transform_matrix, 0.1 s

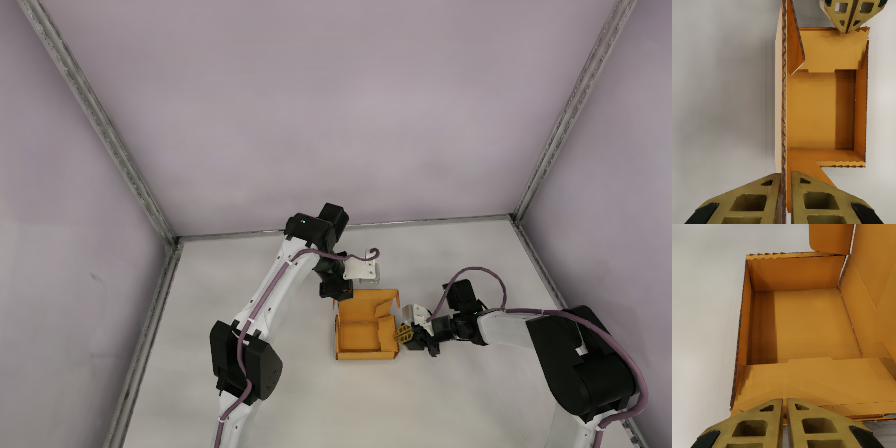R 331 -92 53, 9 88 -47, 99 -10 0, 0. L 397 28 171, -3 -37 -93, -100 5 1, 1. Camera -41 63 884, 68 -2 -73, -7 -100 -3
right matrix: 0.053 0.995 0.089 0.331 0.470 -0.103 0.876 -0.092 0.881 -0.004 -0.473 0.053; gripper: 0.000
left matrix: -0.046 -0.999 -0.025 0.397 -0.929 0.052 -0.365 0.028 0.366 0.007 -0.931 0.171; gripper: 0.001

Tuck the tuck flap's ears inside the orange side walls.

right matrix: 0.071 0.994 0.089 0.330 0.492 -0.112 0.863 -0.094 0.867 -0.017 -0.497 0.048
left matrix: -0.021 -1.000 -0.019 0.398 -0.931 0.027 -0.365 0.030 0.365 0.010 -0.931 0.173; gripper: 0.000
